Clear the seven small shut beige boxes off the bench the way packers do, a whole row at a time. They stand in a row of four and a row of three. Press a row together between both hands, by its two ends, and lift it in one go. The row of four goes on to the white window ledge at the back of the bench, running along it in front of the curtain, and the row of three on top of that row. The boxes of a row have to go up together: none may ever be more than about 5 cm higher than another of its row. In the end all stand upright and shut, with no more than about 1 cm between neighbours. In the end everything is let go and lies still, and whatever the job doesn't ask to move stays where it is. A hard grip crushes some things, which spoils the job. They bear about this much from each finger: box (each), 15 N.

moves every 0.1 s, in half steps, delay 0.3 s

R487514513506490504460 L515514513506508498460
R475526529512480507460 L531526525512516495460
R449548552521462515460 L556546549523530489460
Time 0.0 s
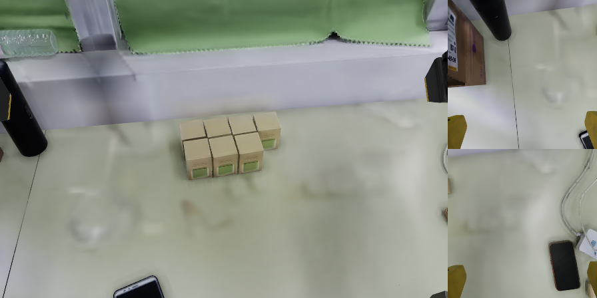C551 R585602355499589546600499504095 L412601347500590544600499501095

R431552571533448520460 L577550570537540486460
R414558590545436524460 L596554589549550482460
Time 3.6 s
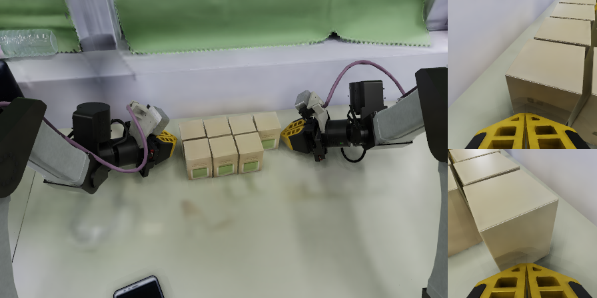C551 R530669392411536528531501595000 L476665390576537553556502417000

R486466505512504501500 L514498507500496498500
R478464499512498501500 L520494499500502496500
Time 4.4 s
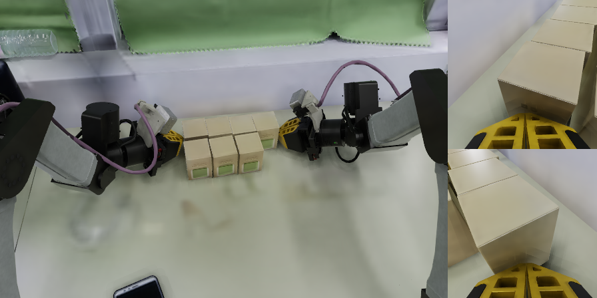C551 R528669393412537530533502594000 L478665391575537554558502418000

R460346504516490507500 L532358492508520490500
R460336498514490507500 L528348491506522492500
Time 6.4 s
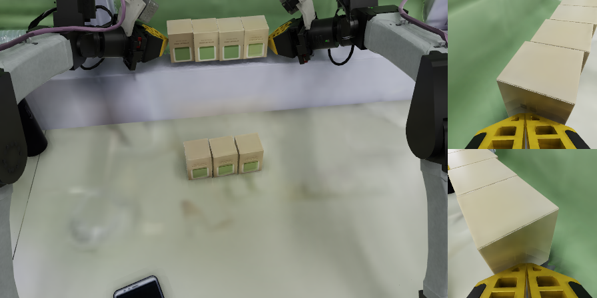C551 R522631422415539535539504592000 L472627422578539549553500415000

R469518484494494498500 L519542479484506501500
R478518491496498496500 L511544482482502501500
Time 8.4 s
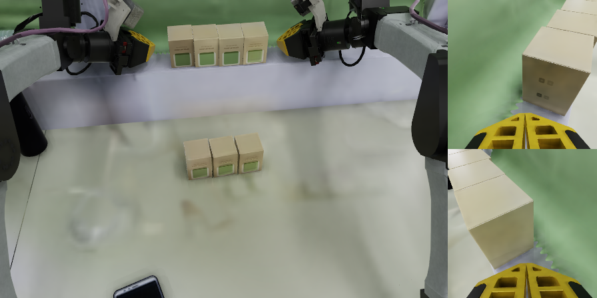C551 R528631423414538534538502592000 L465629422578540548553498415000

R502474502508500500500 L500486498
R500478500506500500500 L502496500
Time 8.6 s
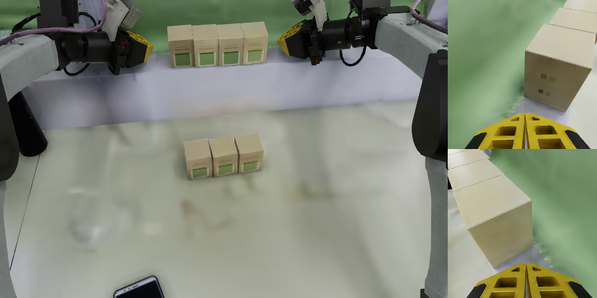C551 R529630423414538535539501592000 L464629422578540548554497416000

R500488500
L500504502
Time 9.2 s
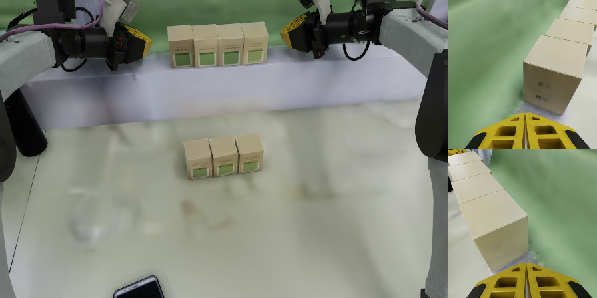C551 R529626424414536537539498592000 L464626421578539549554499416000

R500506500 L500504502
R500506500 L500504502
R498506500 L500506500
R500506500 L500506500
R500506500 L500506500
R505504478 L497504478500498500500
R510500456500500502500 L494502454502498498500
R516506417502500504500 L492508412504496496500
R521500395506502506500 L491498387508496494500
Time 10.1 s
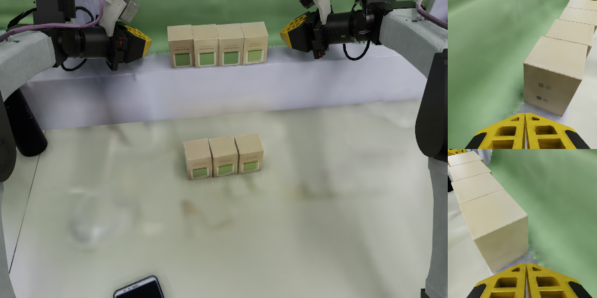C551 R529627423414536537539498592000 L464626421578539549554499416000

R522514381510502508500 L498506374512494493500
R518526381514502511500 L504516372516494491500
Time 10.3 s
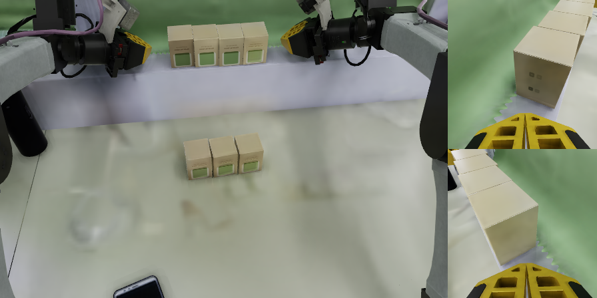C551 R530629417414537536539500592000 L463630415578540548554497416000

R509556390513500513500 L512548378516492491500
R503578400513500513500 L519570389514492491500
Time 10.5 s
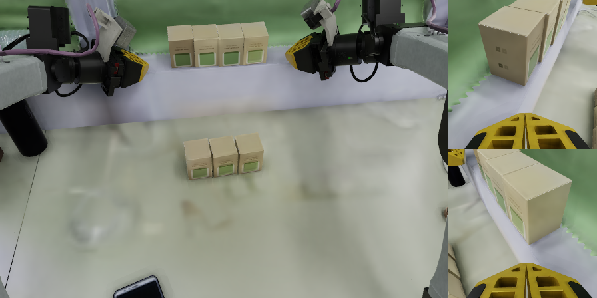C551 R532630406414536537539501592000 L463631403578539549554497416000

R494598422514502511500 L524590411516492491500
R489606435514502511500 L529600429516490491500
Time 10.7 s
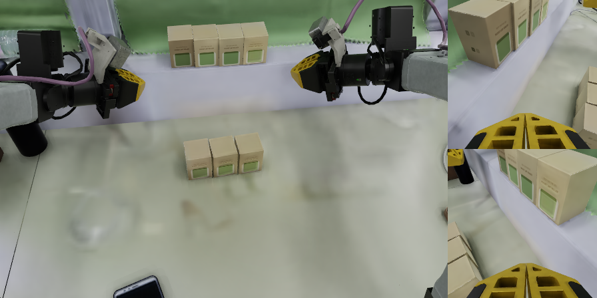C551 R533635394414534537540500592000 L462635391578537551556497417000

R484596465516502509500 L526594461518490493500
R481596487516502507500 L521594485516490493500
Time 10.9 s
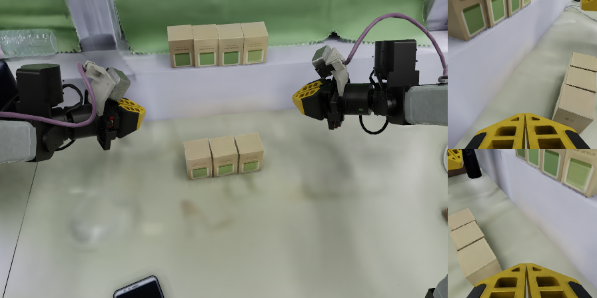C551 R533645386413532538540502592000 L464644381578536551556496417000

R482580501512502505500 L514570505516490495500
R486564505508502504500 L508546510514490497500
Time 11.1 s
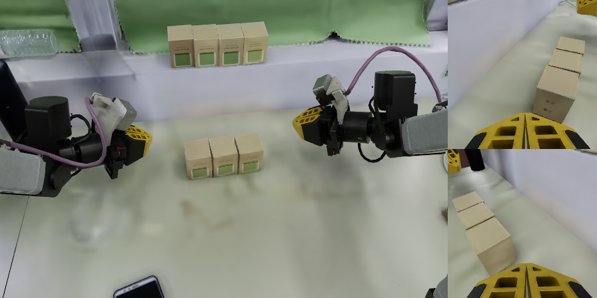C551 R533652381413529539541500591000 L467653375579533552556497417000

R492534508506504502500 L504514510514492497500
R496522504 L502502506510494496500
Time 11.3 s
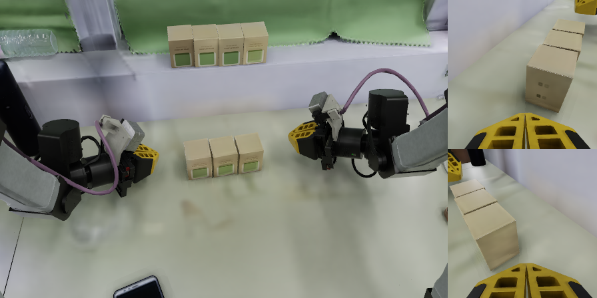C551 R531660380412527539540499592000 L468662374578533553557497418000

R498516500 L500504500504494498500
R498522498 L500512496
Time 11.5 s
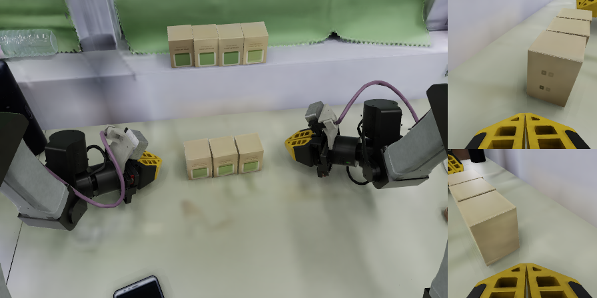C551 R531662381412526539540497592000 L469664375578530554557499418000

R498526496494502498500 L500518494494496500500
R498528494492502498500 L500520492492496500500
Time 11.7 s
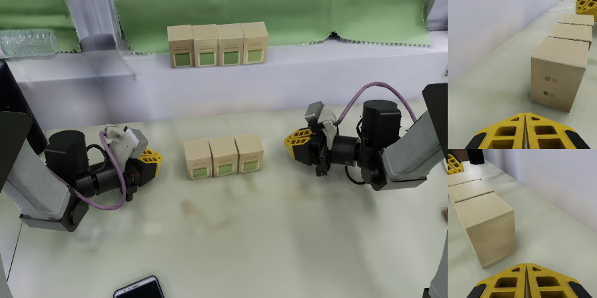C551 R531661382412524540540494591000 L469662376578527556558503418000

R498526494492502498500 L500520492492496500500
R500520494494502500500 L498516492494498500500
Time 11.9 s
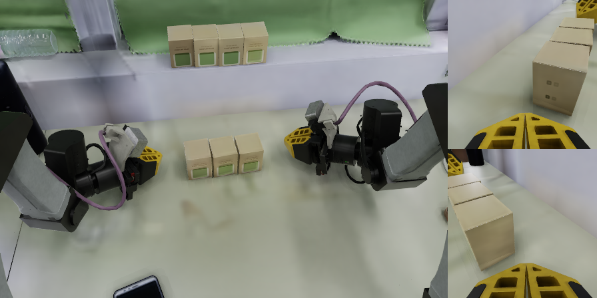C551 R531661382412523541540494591000 L469661377578526557558504419000

R500512496 L498508496
R500506498
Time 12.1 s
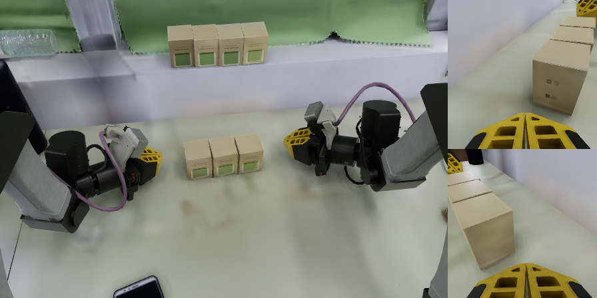C551 R530663382412524541541495591000 L469663376577527557559502419000

hold
hold
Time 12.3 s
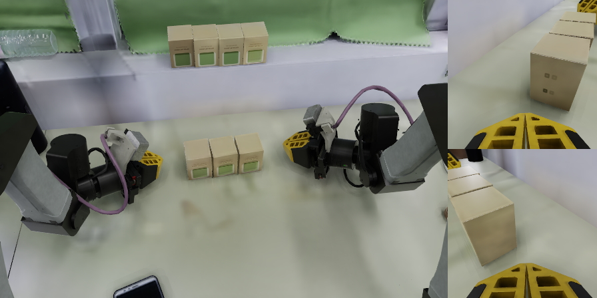C551 R530664381412525541541496591000 L469664375577528557559501419000

hold
hold
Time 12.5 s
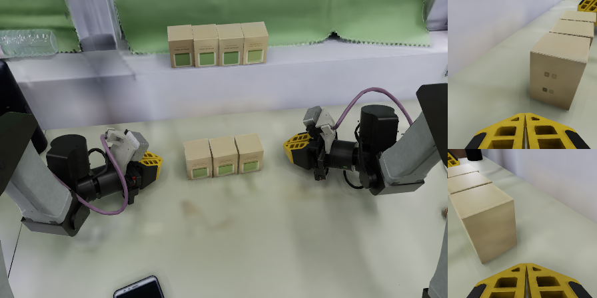C551 R530665381412525541541497591000 L469664375577528557559501419000

hold
R482506497496502498500 L520498509502498500500
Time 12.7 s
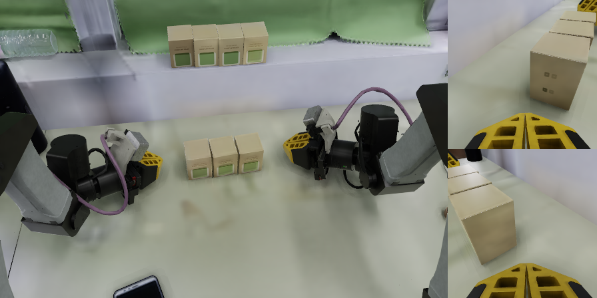C551 R530664381412525541542496591000 L469664375577528557559501419000

R466512494496504498500 L537498518502496500500
R452510492 L549496518
R450506494 L551492522
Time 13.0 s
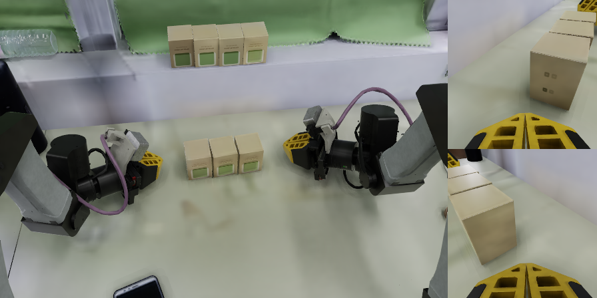C551 R530665381412525541542497591000 L469664376577528557560501420000

R466500502 L539488524504494498500
R478496509502506500500 L529490521504494498500
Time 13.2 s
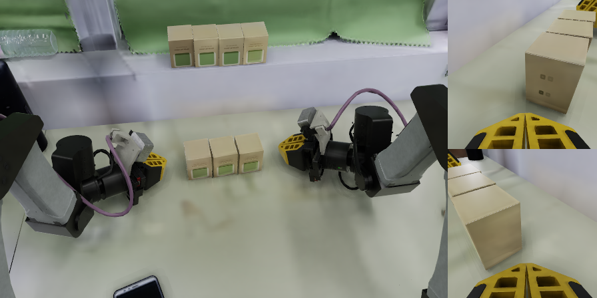C551 R525666379412527540541498591000 L474665375577529556559500419000

R485496511502506500500 L523492517
R486496509 L523492515
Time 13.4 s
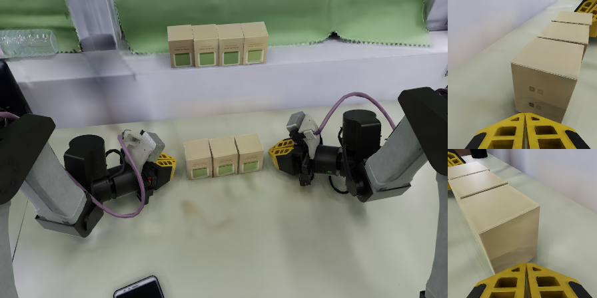C551 R521666378412527539540498591000 L478665376577529557559501419000

R484492505502500502500 L523486513504500498500
R484490501 L522484511506502496500
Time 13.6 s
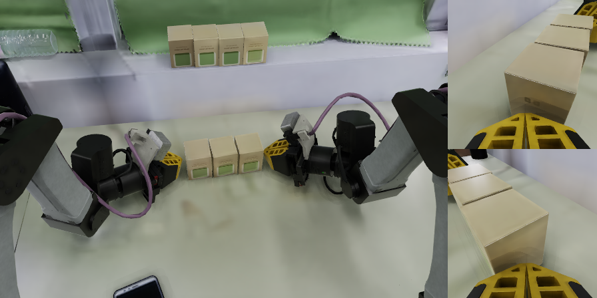C551 R520667378413527540541498591000 L479665376577529557560500420000

R482488497504494504500 L522482507506506496500
R476486491504490504500 L528478501506510494500
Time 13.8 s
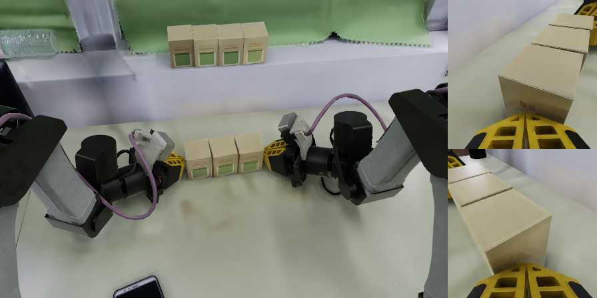C551 R518667378413527540542498591000 L481665376577529557560500420000

R477470489504488504500 L528464501506510496500
R478454489504488504500 L528448501508510496500
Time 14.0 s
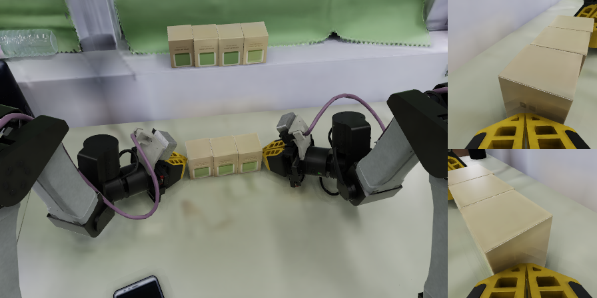C551 R518667378413527541542499591000 L481665377576529558560500420000

R477432489506488504500 L528426499508512494500
R474410491506488504500 L530406497508514494500
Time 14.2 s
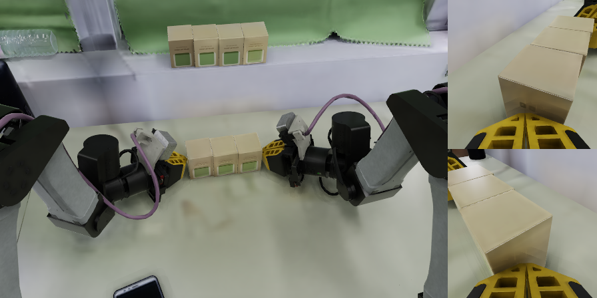C551 R518667378413527541542499591000 L481665377576529558560500420000

R474378495510488506500 L530378495510518494500
R472360499512488507500 L532362494510522492500
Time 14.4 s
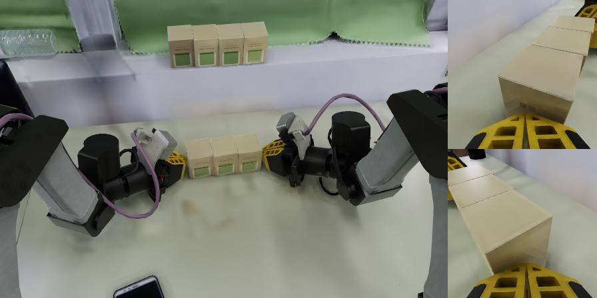C551 R518666378413528541542500591000 L481665377576530557560500420000

R472346501510488506500 L530350495510524494500
R472340499508490506500 L528346493508526494500
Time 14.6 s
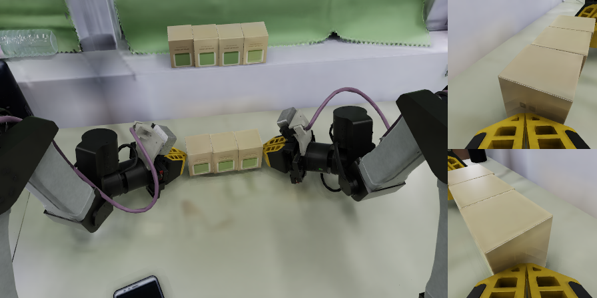C551 R518660378413528541543499590000 L481658377576529558560500420000

R474342499504490504500 L528348495504528496500
R474346499500490504500 L528352497502528498500
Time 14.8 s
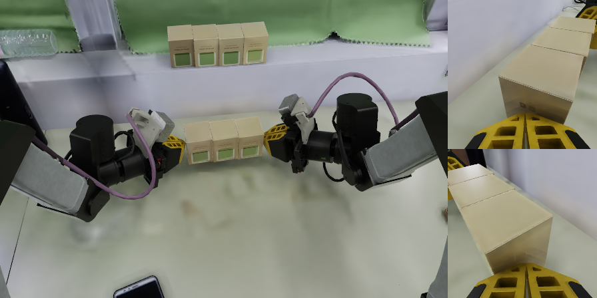C551 R518650380413526543543497590000 L481648379576527559561501420000

R474354507498490504500 L528358503500528500500
R475358511498490502500 L530364505498528500500
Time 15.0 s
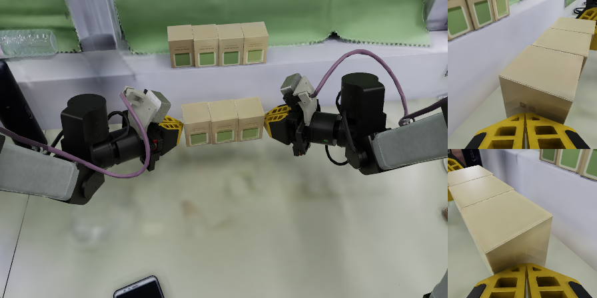C551 R518639382414524544544495589000 L481637381577525558560502420000

R477378525494490502500 L533384516494528500500
R476392537490490502500 L537400524492530500500
